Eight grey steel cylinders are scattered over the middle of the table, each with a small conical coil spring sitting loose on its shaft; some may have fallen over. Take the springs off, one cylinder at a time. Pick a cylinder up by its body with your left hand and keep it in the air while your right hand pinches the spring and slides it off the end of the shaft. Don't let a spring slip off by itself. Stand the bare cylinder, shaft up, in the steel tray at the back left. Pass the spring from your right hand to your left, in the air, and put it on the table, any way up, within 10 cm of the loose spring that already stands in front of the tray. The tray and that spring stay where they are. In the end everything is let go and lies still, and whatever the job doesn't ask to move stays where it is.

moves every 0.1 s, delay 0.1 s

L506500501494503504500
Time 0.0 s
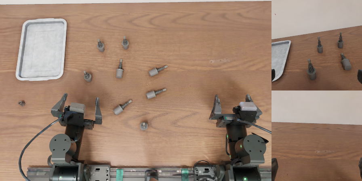C571 R573679308504510599600495497097 L451680308509512599598514489096

L513501501487507508500
L516502501479509513491
L516494502479509516491
L517495502477510518490
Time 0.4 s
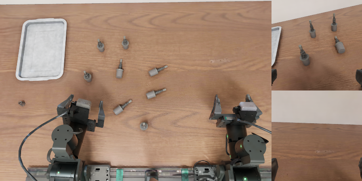C571 R573679308504510599600495497097 L455687307514535593596517479090

L517498502476511518494
L517498503476512517491
L517498505477512517494
L519498506477513516491
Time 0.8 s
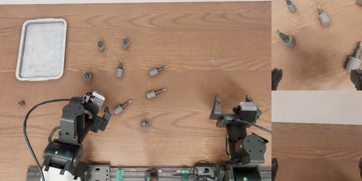C571 R573679308504510599600495497097 L461692305517568571588522458078

L520499507477513516494
L521500508477513515492
L521502508477513515494
L522504509476513514492
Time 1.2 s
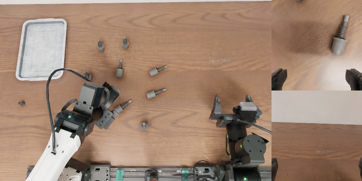C571 R573679308504510599600495497097 L467697304511592538576517438067

L523508509475513514494
L523512510477512513493
L522515510478511513500
L516518509484506510500
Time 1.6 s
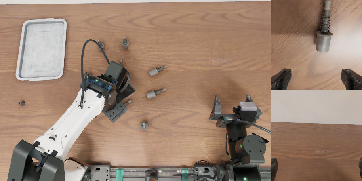C571 R573679308504510599600495497097 L474703304498600504565505424057

L511520510489501508500
L506511508495499505500
L504502507
L504496507
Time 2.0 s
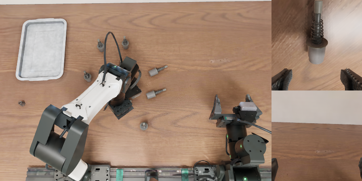C571 R573679308504510599600495497097 L476710304489599488563498422056

L504495507
L504495507
L504495507
L504495507
L504495506
L503496506
L503496506
L503496506
L503496506
L503496506
L503497505
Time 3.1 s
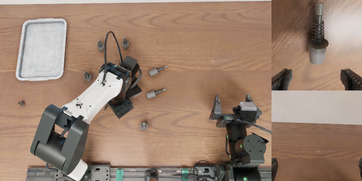C571 R573679308504510599600495497097 L476709305489599489563499422056

L502498503
hold
hold
hold
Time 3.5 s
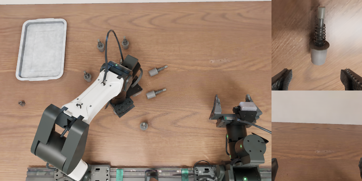C571 R573679308504510599600495497097 L477709306489599490563500423056

L501510501497501503500
L503520500495501506500
L503527500494501507500
L503527501495500507500
L502523503497500506500
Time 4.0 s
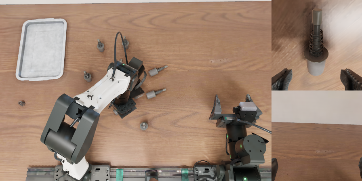C571 R573679308504510599600495497097 L477716305481596482562498422056

L502521503498500506500
L501513503499500504479
L502507504501500502479
L501502503502500500460
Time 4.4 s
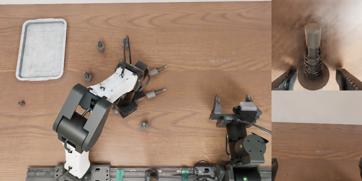C571 R573679308504510599600495497097 L478721304475595479562498421040

L500501502501500500465
R488494503499492497494 L500501500500500500475
R477488506498483495494 L501501501501500499475
R462485511495472493489 L500487496503501491475
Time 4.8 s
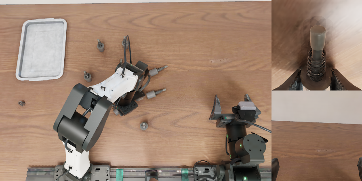C571 R572680308501513599600494500092 L477721305475594479562499421026

R451480513495465492491 L500473491504502482490
R440482512493459491488 L503461494510504473490
R435484510493456491491 L509456502515506466490
R435482508494455492487 L514462508517508464490
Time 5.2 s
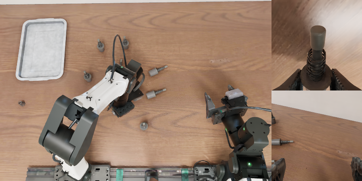C571 R560679313472526592594489532077 L477713304489599487561496421026

R437482507495455493491 L516469508516510464490
R439482507495456493488 L518474508516511464490
R441482506496457494492 L520475508516512463490
R442480507498457495488 L521473508517513463490
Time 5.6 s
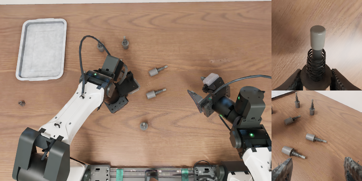C571 R542678317439543567571492570060 L481704310523597509555494417026

R444479507498457495491 L522471507517513462490
R442479509499458496488 L523469506518514462490
R441479510501458497491 L523468505518514462490
R437486509501463499490 L522470503516513461490
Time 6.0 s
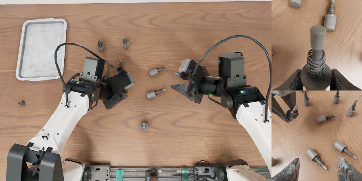C571 R524677320422556529536502593044 L485698318555580524547495412026

R435492508501467500494 L521473501513512461490
R447496506502480500500 L519474497511512463490
R461497507504492501500 L517476494509513465490
R479494505504499502500 L513483485502513470490
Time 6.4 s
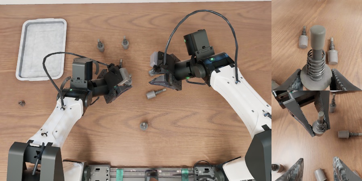C571 R506678323420559502506505600036 L490690325580550534538502408026

R490494505 L509488477496514474490
R496496504 L507492487497508486490
R496496503 L506494502500501496490
R496496503 L504495504
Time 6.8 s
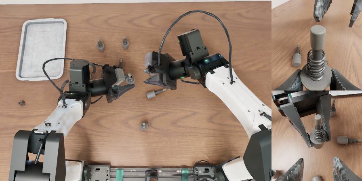C571 R503677323419559504506502600036 L493688324590533530532497405026

R496496503 L502496504
R496496503 L501494502503501499490
R496496502 L501493501503501499490
R496496502 L502492500504502498490
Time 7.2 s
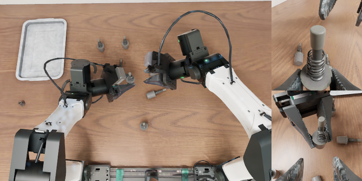C571 R503677323419559504506502600036 L493689325588534531535497406026

R496496502 L502491500504502498490
R496496502 L502491499503502498490
R496496502 L502492499503502498490
R497496502 L502492499503502498490
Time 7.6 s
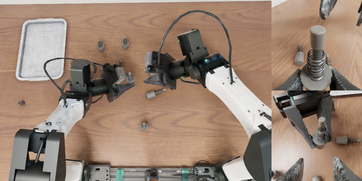C571 R503677323419559504507502600036 L493689325588535532535497406026

R497496502 L502492499503503498490
R498497502 L502492499504503498490
R498499501 L502491499504503498490
R499499501 L502491499504503498490
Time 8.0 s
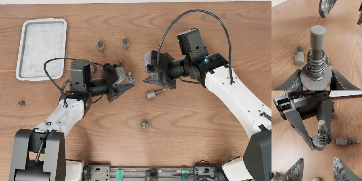C571 R502676324419558504507502600036 L493689325588535532535496406026

R499499501 L502491499504503498490
L502491499504503498490
L502491499504503498490
L502491499504503498490
L502492499503503498490
L502492499503502498490
L501493499503502499490
L501495499
L501495499
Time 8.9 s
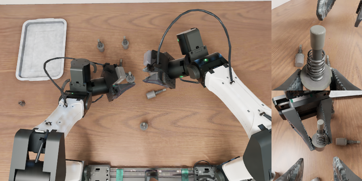C571 R502676324419558504507502600036 L493688325589534531534498406026

L501495499
L501495499
L501495498
L501496498
L501496499
L501496499
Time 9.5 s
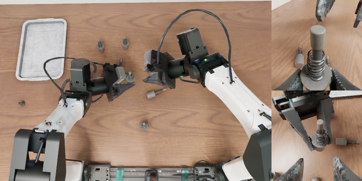C571 R502676324419558504507502600036 L493688325589533531534498406026

L501496499
L501496499
L501496499
L500496499
L500497499
L500497499
L500498499
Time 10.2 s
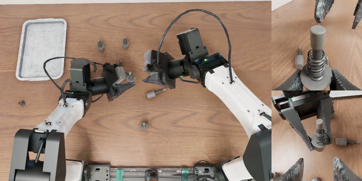C571 R502676324419558504507502600036 L493687325589533531533499406026

L500498499
L500498499
L500498499
L500498499
L500498499
R486502503500500499500 L500498499
R472503505
R466507503500500497500
R471510502499502495500
R485508504499504495500
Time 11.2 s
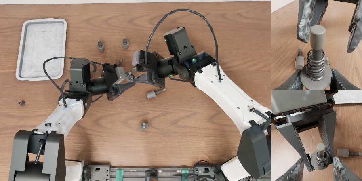C571 R492676324418558502503501600036 L493686325589532531533499406026

R496506505499505496500
R503504506500505497500
R504503505501503498500
R504503504501503498500
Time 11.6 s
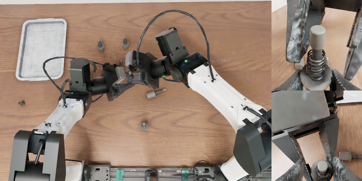C571 R489677324419559502504502600036 L493686325589532531533499406026

R503503504501502498500
R504504503500502498500
R504504503500502498500
R504504503500502498500
R504504503500502498500
R504504503500502498500
R504504503500502498500
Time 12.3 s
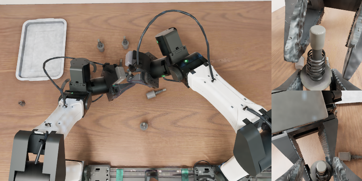C571 R489677324419559503504502600036 L493686325589532531533499406026

R503503502
R502503501
R501502500
R501502500
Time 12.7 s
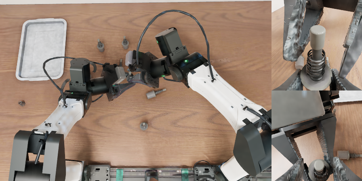C571 R489678325420560504505501600036 L493686325589532531533499406026

R501502499
hold
hold
hold
R501502499
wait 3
R500501499500500500487
R500500500500500500487
R501500500500500500478
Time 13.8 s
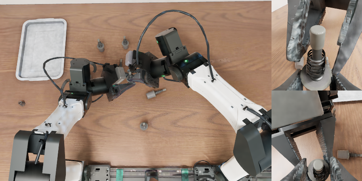C571 R489678325420560504506501600024 L493687325589532531533499406026

R500499500500500500484
R500499500500500500492
R500498500500500500494
R500494500500500500494
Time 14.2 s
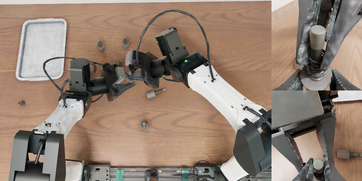C571 R489678325420560504506501600014 L493687325589532531533499406026

R500490499499500500494 L500500501501500500490
R500472498502500501490 L499509499499500500490
R500456498505500503490 L498519498496499501490
R499449500507500504490 L497521499495498501490
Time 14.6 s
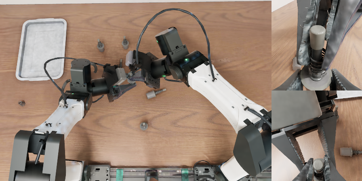C571 R490677323422562501506505600014 L494687324590531529531499405026

R498444501508500505490 L496522500495498502490
R499443501508499505490 L496519502496498502490
R499447500507499504490 L497516503497498502490
R505459504505498505490 L479515514497490501490
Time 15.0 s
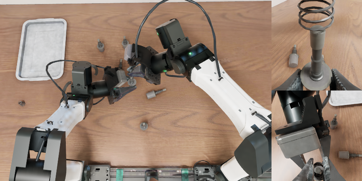C571 R490666323422562502506505600014 L494690322590532528531497405026

R510470508504497506490 L461513524497482501490
R499482507495500507490 L440512535496473501490
R483490504488502508490 L430512540495469502490
R472501505477507508490 L424506548497466502490
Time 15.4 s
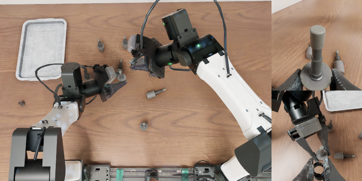C571 R492659326420560503508506600014 L482690329584532544547498412026

R469505509469511509490 L421501554499465502490
R468506510465514509490 L419502555499464501490
R468505511462515509490 L417503554498464501490
R468504510461515509490 L415507550497463500490
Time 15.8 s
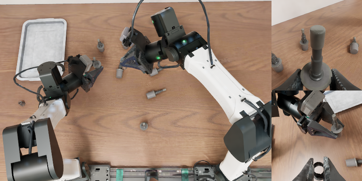C571 R483665331416555498519533592014 L459690343565532570573500432026

R468504510460515509490 L413509549497462500490
R468505510460515508490 L412509549497461500490
R467506511459515508490 L410510548497461500490
R461509513459515507490 L408510546498460500490
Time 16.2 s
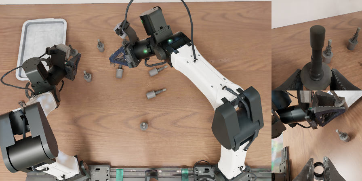C571 R473669337412547495530565570014 L436692357538533586592499460026

R457512515458515506490 L405509545499459500490
R455517520466515504490 L405511543498459500490
R455520524474515502490 L404512541498459500490
R461513522484511500490 L407513539498460500490
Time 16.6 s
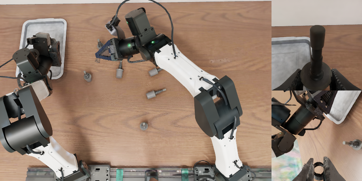C571 R458677344408539494535587534014 L409695373502535594600499498026

R467505519492507500490 L409517537498461500490
R480497512497504501490 L420523539499467501490
R490493507 L429528540499473502490
R495494503 L444536538499481501490
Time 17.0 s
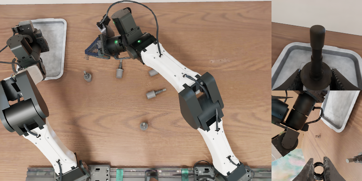C571 R451680349408540496537589525014 L390700386479536591597499523026

R496495502 L455540536499486501490
R497497502 L474531530500492501490
R497497502 L488521525501495502490
R497497502 L493509516501496502490
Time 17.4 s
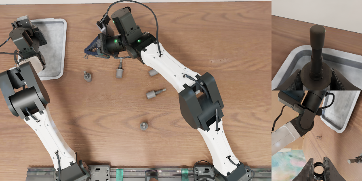C571 R451680349408539497537590524014 L381711397472538588595499531026

R497497502 L492503510502495502490
R497497502 L492503505501495501490
R497497502 L489506503500495501490
R497498501 L488505503500494501490
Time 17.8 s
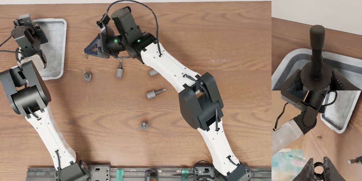C571 R450679349408539497537590524014 L382711399472537589595499530026

R497499500 L489505503500494501490
R498500500 L489506502500495501490
R498499499 L489506502500495501490
R498499499 L489506502500495501490
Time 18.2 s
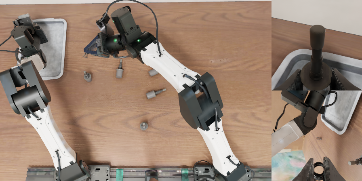C571 R450679350408539497537589525014 L382711399472537589595499531026

R498499499 L489506502500495501490
R498499499 L489506502500495501490
R498499499 L489506502500495501490
L491506501500495501490
L493505500500497500490
L496502500
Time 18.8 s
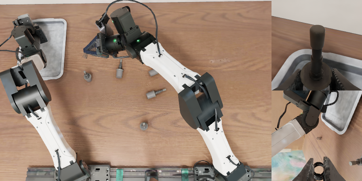C571 R450679349408539497537589525014 L380713400469537588594500533026

L497499501
L497498501
L497499501
L497499501
L497499501
L497500500
L497500500
L498500500
L498500500
L498500500
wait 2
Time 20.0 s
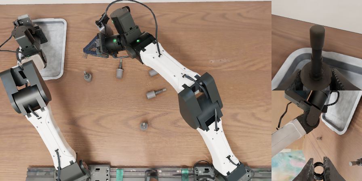C571 R450679349408539497537589525014 L380713400469537587594500534026

L499498501
L499498501
hold
hold
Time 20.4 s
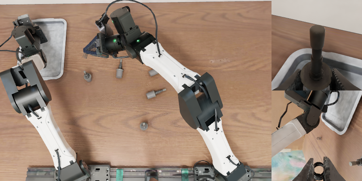C571 R450679349408539497537589525014 L380713400468537588594500534026

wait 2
L501507504501499501490
L501514508
L500516506500499501517
L502512502499500500517
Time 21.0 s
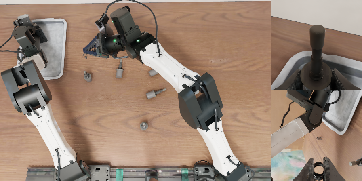C571 R450679349408539497537589525014 L378715401467535588594500535026

L503503501499500500515
L503501501
L507489491500501500500
L511476482501501500500
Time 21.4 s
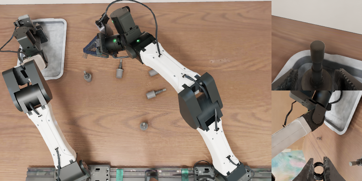C571 R450679349408539497537589525014 L378715402466534588593501536042

L528465468501508501500
L541449462504515503500
L548445451504519503500
L550455441502521502500
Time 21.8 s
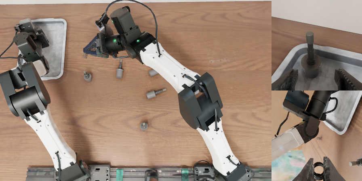C571 R450679349408539497537589525014 L387705391472530591596501529042

L557468435500524501500
L560475434499525500500
L563479432499527500500
L566480432499528500500
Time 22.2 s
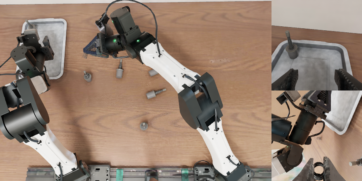C571 R450679349408539497537589525014 L401697373489531595599500511042

L567481431500529500500
L568483430501530499500
L568486429501531499500
L569488427500531499500
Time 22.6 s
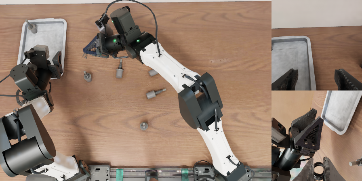C571 R450679349408539497537589525014 L420689353514530594599499486042

L572489433501531499500
L574488439503532499500
L554489473503522500500
L535490503503513500500
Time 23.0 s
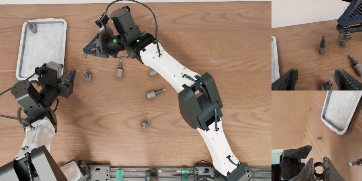C571 R450679349408539497537589525014 L438683335538529588592498461042

L518497510501506500500
L507500506
L503504498
L504504497
